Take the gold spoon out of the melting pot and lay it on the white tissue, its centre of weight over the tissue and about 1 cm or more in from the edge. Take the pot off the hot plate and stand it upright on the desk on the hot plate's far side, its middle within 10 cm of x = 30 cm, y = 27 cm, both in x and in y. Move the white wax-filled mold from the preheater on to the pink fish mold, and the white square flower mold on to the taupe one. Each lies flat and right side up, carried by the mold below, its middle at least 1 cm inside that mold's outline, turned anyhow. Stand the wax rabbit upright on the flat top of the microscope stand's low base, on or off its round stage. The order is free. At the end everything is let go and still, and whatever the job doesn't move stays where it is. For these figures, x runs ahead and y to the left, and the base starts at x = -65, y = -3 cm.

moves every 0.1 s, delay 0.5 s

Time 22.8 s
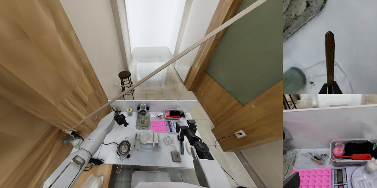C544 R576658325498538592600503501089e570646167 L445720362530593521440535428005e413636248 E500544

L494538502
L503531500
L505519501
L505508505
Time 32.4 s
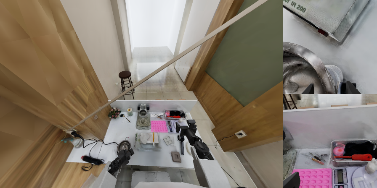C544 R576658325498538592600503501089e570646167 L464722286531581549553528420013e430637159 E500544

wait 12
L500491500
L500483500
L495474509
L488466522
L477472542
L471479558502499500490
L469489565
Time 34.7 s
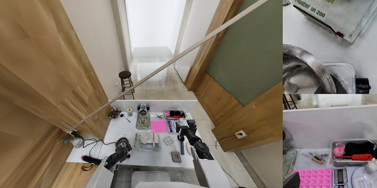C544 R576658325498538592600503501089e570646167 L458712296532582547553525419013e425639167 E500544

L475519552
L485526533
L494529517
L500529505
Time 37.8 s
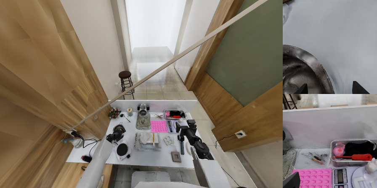C544 R576658325498538592600503501089e570646167 L438736332530582550555528421047e425649203 E500544

L495483492
L492470486
L489463481
L505459477498497498500
L524459474497495496500
L547463472497493493500
L562469470497492490500
L564472471496491490507
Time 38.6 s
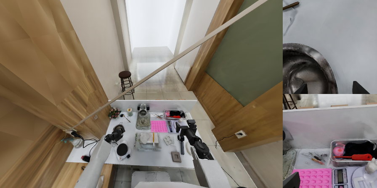C544 R576658325498538592600503501089e570646167 L436726329530581550555528422047e424648198 E500544

L563471473496492490507
L561469475497491491517
L559469475497491491514
L561469474497491491524
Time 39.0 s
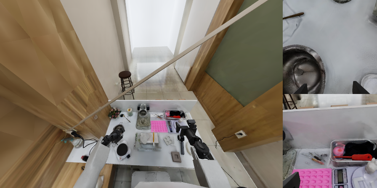C544 R576658325498538592600503501089e570646167 L448710320529581550564522427047e426646186 E500544

L560470475497491491518
L550486487497493493517
L542503499498495495509
L524514508499497498505e534503507
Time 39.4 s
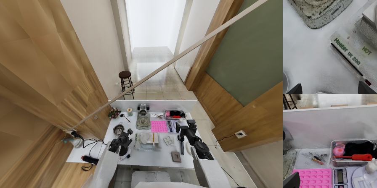C544 R576658325498538592600503501089e570646167 L471699310533580550575510434065e441647175 E500544

L512515512e524503511
L507513512
L507510510
L506508509
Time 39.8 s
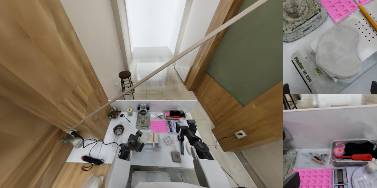C544 R576658325498538592600503501089e570646167 L493693304536578550581500442089e457647169 E500544

L506508507
L505503505
L502500502
L500498501
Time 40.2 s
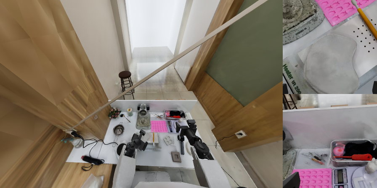C544 R576658325498538592600503501089e570646167 L495700307535579550582500443089e464648172 E500544

L500498501
L501498501
L501498501
L501498501
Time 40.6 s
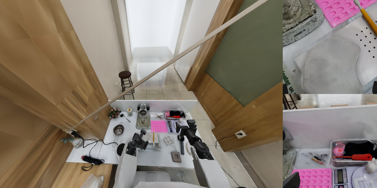C544 R576658325498538592600503501089e570646167 L497702309535579550582500443089e465649174 E500544

L501498501
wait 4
L502505502500501500500
L505512504500503500500
L506515507499503500500
L506515509
L505511509
L505509507
L504503503
L502500501
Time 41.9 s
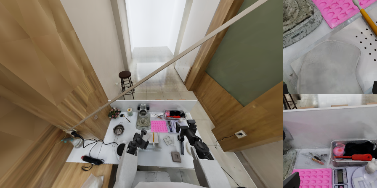C544 R576658325498538592600503501089e570646167 L499706311537579549581499441089e465650176 E500544

L500498500500501500494
L500498500500501499494
L500498500500500499489
L502498499500500499489
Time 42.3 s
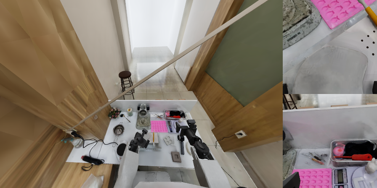C544 R576658325498538592600503501089e570646167 L500710313537579549580500440089e466651180 E500544

L502499499500500499489
L502499498500501499489
L502499499500501499494
L501499499500500500494
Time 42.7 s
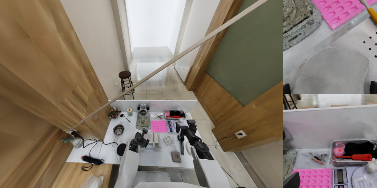C544 R576658325498538592600503501089e570646167 L499710314536579550580501440080e466651180 E500544

L497499501500499501494
L498499501500500501504
L498498501
L498499500
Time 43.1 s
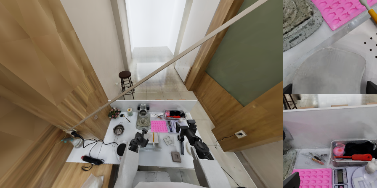C544 R576658325498538592600503501089e570646167 L501710314538578549580499440075e466651180 E500544

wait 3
L499498501
hold
hold
L500490500
L500481500
L509470509500501500500
L521461520501503499500
L535459534501505499500
L538458546503506500500
L543470551502507500500
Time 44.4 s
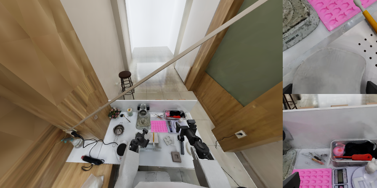C544 R576658325498538592600503501089e570646167 L500708313537579548580499440075e466652182 E500544

L545481552502507499500
L546504549500506499500e527500557
L548516548500507499500e530496555
L545530542500506499500
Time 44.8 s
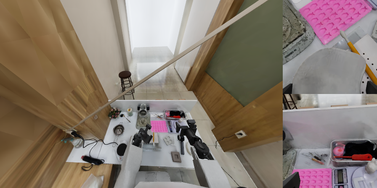C544 R576658325498538592600503501089e570646167 L512695322540580546576499435075e467653191 E500544

L540537537501505499500
L535544533500504499500
L534547530499505499500e511488550
L532546529500505499500e507486553
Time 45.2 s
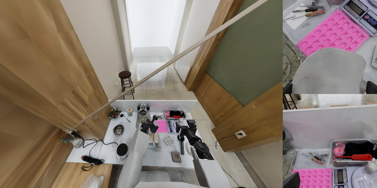C544 R576658325498538592600503501089e570646167 L528697340543579542570500429075e474655212 E500544

L529544532501505499500
L514542526
L510540516e508482541
L511532504e503486531
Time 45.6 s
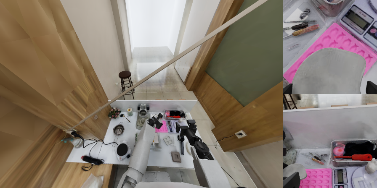C544 R576658325498538592600503501089e570646167 L542716352546580539565499424075e483652230 E500544

L504527501
L496519503
L499510503
L502501504
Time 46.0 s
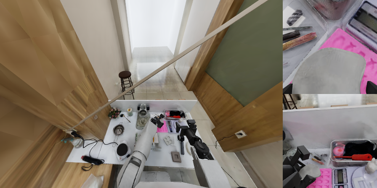C544 R576658325498538592600503501089e570646167 L548734362548579539563501422075e486647246 E500544

L501496506
L501497503
L502497502
L501497501
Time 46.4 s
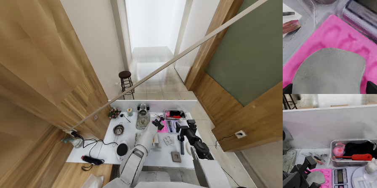C544 R576658325498538592600503501089e570646167 L549744359549579537561499421075e488643253 E500544

L502496501e496499502
L501498501
hold
L498497503
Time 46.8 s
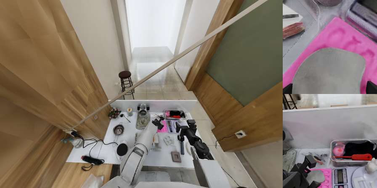C544 R576658325498538592600503501089e570646167 L549744360548579538561500421075e488643255 E500544

L500497501
hold
hold
hold
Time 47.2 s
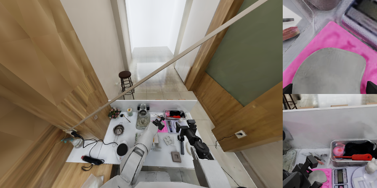C544 R576658325498538592600503501089e570646167 L551743361549578538562499422075e488642255 E500544

hold
hold
hold
hold
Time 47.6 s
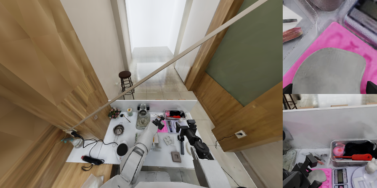C544 R576658325498538592600503501089e570646167 L550743361549579538562499421075e488642255 E500544

R500502500499497499500 L501499500500500500515
R500505500499494498500 L500499500500500500515
R500513499498488495500 L501498500500500500511
R501520499496484493500 L501497500
R503524499495481492500 L497491497e485506493
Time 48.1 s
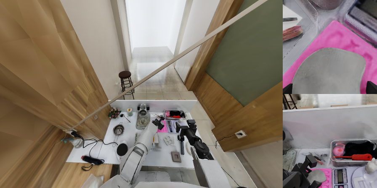C544 R576658325498538592600503501089e571646167 L550743361549579538562499421075e488642255 E500544

R503524500496480491500 L492485494e476511485
R502521501497480491500 L482474492
R503513501498487493500 L481486492
R502515501497486493500 L484482488
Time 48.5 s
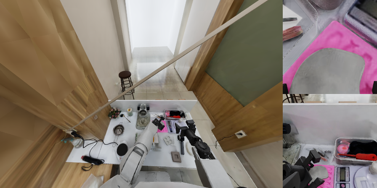C544 R574663325486541590599499515089e581646168 L550743361549579538562499421089e486643254 E500544

R500520500496482493500 L487466488
R500524500495478491500 L492444491e468509478
R509524503497479489500 L494438495e471506486
R506522503497479490500 L492436500
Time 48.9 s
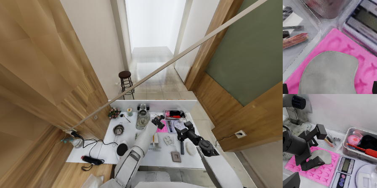C544 R575673324469549582591491540089e601643172 L547734360549578539562500422089e479647248 E500544

R502523501496478491500 L482437498
R504522503496479491500 L476440492
R505522504496479491500 L456462482502500499500
R507521505497479491500 L441483476
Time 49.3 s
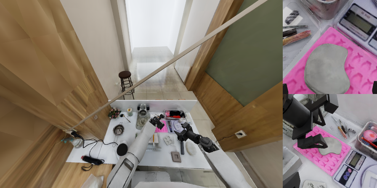C544 R574682323454556568576486563089e616640180 L546718354550579536561498421089e469651241 E500544

R506521505497479491500 L431501470501499500500
R506521506497479491500 L432504468501499499500e454500455
R505520507497479491500 L436501468e458497455
R506519507497480491500 L439500468501500499500
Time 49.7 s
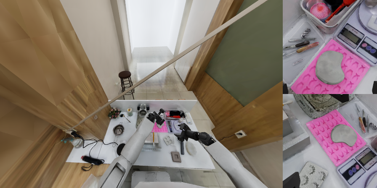C544 R572693322442566547551484584089e629635193 L538692354551576539561500421089e457652236 E500544

R505519507497480491500 L441500468501500499500
R504520507497479492500 L437500469501499499500
R503520507497479492500 L437500470501500499500
R503519509498480492500 L441500469501501499500
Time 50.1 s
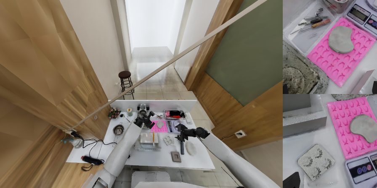C544 R572703321439575524521486597089e635633207 L511692344551575541563499422089e439652222 E500544

R499520507497480493500 L452500474501500499500
R496524505497479493500 L462501478
R492528503498485494500 L478502485
R487531502499490496500 L489501490
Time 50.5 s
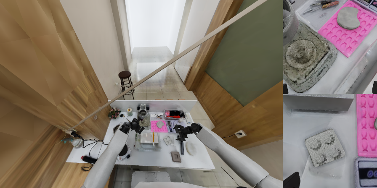C544 R574714320445583501489492599089e634633221 L488691333554572544563500422089e425649207 E500544

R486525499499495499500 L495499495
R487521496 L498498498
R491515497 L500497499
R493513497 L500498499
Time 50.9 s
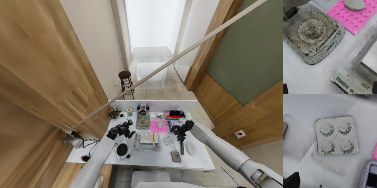C544 R574724320456588483461499592089e629635233 L471691326554572544564500423089e415644198 E500544

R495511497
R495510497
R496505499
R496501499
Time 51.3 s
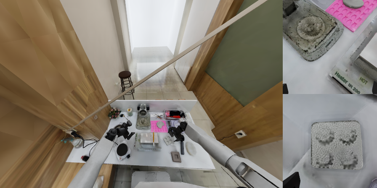C544 R568734319457588480458500591089e622638237 L471691325554571544563500423089e414643196 E500544

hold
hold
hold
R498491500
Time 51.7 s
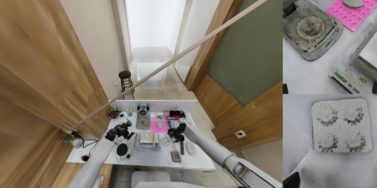C544 R568738318457588480458500591089e620639237 L471691325554571544563500423089e414643196 E500544

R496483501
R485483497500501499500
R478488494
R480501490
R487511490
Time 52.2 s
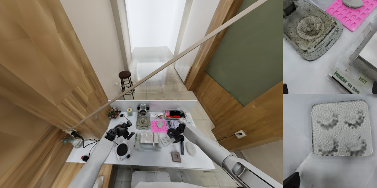C544 R567737318457588480458500591089e620639237 L471691325554571544563500423089e414643196 E500544

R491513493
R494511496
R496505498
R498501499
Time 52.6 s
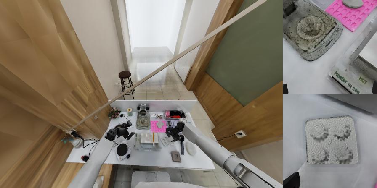C544 R561732318458589482459499591089e620640236 L471691325554571544563500423089e414643196 E500544

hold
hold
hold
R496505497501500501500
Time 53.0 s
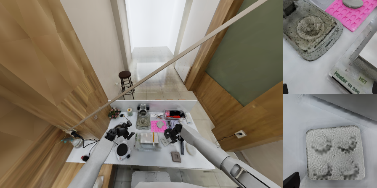C544 R558737316458589481459500591089e618641236 L471691325554571544563500423089e414643196 E500544

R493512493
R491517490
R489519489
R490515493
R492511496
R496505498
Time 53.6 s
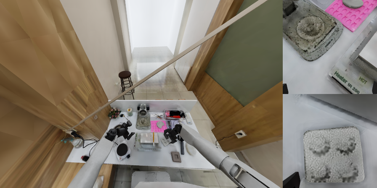C544 R557738317457589483459498591089e616642236 L471691325554571544563500423089e414643196 E500544

hold
R500500499500500500494
R500500500500500500494
R499499500500501500489
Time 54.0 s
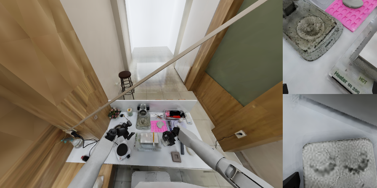C544 R554745313457589482459499591089e613643235 L471691325554571544563500422089e414643196 E500544

R499499501501501500489
R499499502501501501489
R499499502501500501489
R499499502501500500494
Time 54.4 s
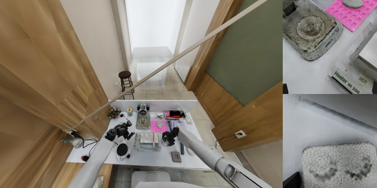C544 R554746312458588481458500591084e612644235 L471691325554571544563500422089e414643196 E500544

R499499502500501500494
R499499501500501500494
R499499501501501500504
hold
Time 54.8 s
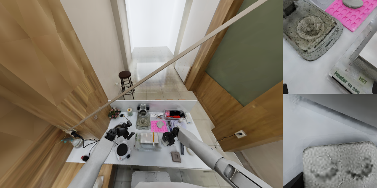C544 R554746313457588481458500591076e612644235 L471691325554571544563500422089e414643196 E500544

R499499501
hold
R499499501
hold
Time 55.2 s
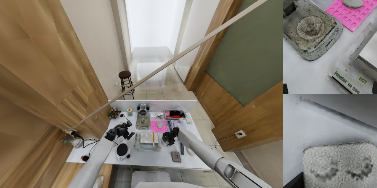C544 R554746313457588481459500591076e612644235 L471691325554571544563500422089e414643196 E500544

hold
R499499501
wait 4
R499491501
R500483501
R509472493
R521464488
R542470476
R554479466
R547485449497499499500
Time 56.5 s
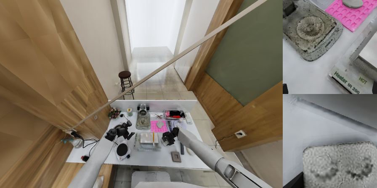C544 R552744313457589483460498592076e615643234 L471691325554571544563500422089e414643196 E500544

R535486439497498499500
R516488435
R505492435
R500510455
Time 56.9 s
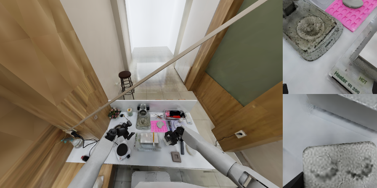C544 R562732308456588485460496592076e626638225 L470691325554571544563500423089e414643196 E500544

R502526476
R502530496
R498523502
R498514502
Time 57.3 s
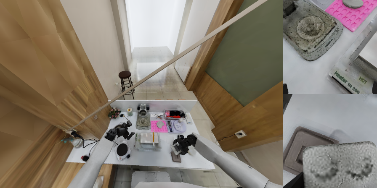C544 R572728286457589483460497591076e638631212 L471691325554571544563500422089e414643196 E500544

R499508501
R500502500
hold
hold
